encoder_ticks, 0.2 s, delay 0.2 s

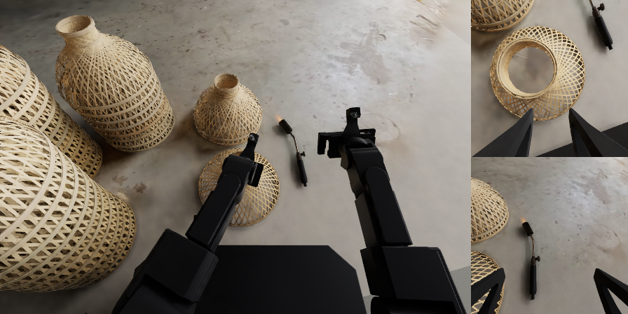R joints -5 9 -1 -86 0 0 34, 600 -287 369, 83 -11 -54, -2 -99 17, 99. L joints 7 7 -26 78 -3 7 -63, 512 -7 291, 40 -15 -90, -34 -94 0, 40. Torso joints 260. Base. Camera 220 26 888, 50 0 -87, 0 -100 0
1995,2155,2037,1070,2051,2053,2434,99,2131,2129,1754,2938,2014,2123,1335,40,260,0,0,2048

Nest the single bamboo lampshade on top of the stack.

1995,2155,2037,1070,2051,2053,2434,99,2131,2130,1754,2939,2014,2123,1335,40,260,17,1,2037
